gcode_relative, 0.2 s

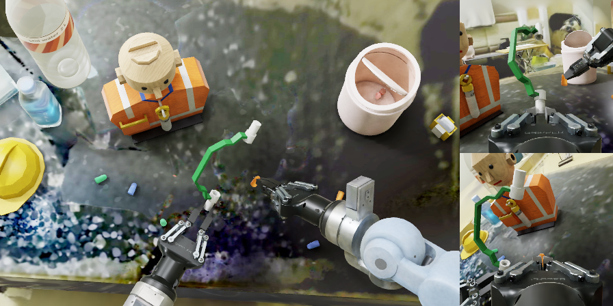R 453 -92 109, 64 57 -52, 31 -81 -51, 3. L 428 6 88, 76 -62 -20, -65 -75 -14, 15. Camera 160 19 1231, 30 -6 -95, -19 -98 0

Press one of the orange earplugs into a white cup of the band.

T1 G91 G1 X-8.3 Y24.5 Z15.9 A8.0 B2.7 C6.3 S1.5
T2 G91 G1 X0.0 Y0.0 Z0.0 A0.0 B0.0 C0.0 S0.0
